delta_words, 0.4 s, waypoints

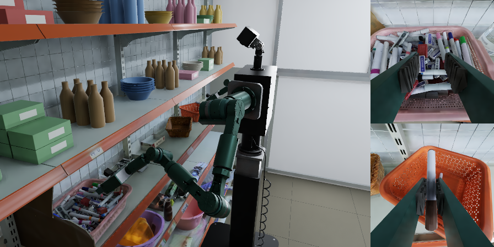R 155 638 2232, -72 60 34, 41 -3 91, 15. L -338 634 966, -74 64 23, 32 2 95, 36. Camera 779, 0 34 94, 100 0 0

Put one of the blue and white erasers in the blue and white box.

R right 3 down 1 away 6 tipnear 1 cw 1 close 15 L left 3 near 7 ccw 2 open 1
